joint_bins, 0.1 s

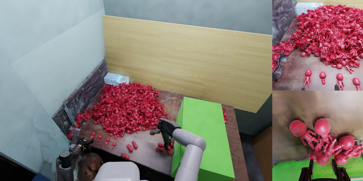R joints 93 34 -134 -69 50 62 49, 420 -339 63, -23 -29 -93, 80 -60 -1, 42. L joints 8 19 -19 -116 2 54 -42, 463 320 177, 77 -22 -60, -27 -96 1, 70. Camera -57 -41 1235, 70 -3 -71, -5 -100 0

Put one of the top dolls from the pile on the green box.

127 128 128 128 128 128 128 148 128 128 128 128 128 128 128 255
